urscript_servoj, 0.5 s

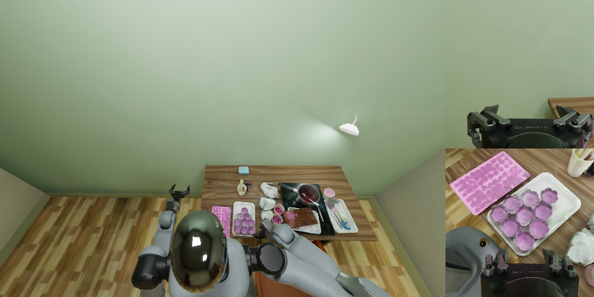R joints -152 26 72 142 43 -41 -8, 206 -262 107, 33 27 -90, 64 -77 0, 62. L joints 85 -77 -34 -115 -12 26 5, 543 228 168, 95 -14 -29, -15 -99 -1, 102. Camera -98 -64 1289, 65 -2 -76, -6 -100 -3
servoj([-2.6585, 0.4460, 1.2585, 2.4776, 0.7522, -0.7236, -0.1383]) # right
rq_move(99) # right
servoj([1.4786, -1.3399, -0.5929, -2.0084, -0.2065, 0.4549, 0.0821]) # left
rq_move(0) # left

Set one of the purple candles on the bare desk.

servoj([-2.5501, 0.1997, 0.9968, 2.3743, 0.9203, -0.5879, 0.1293]) # right
rq_move(101) # right
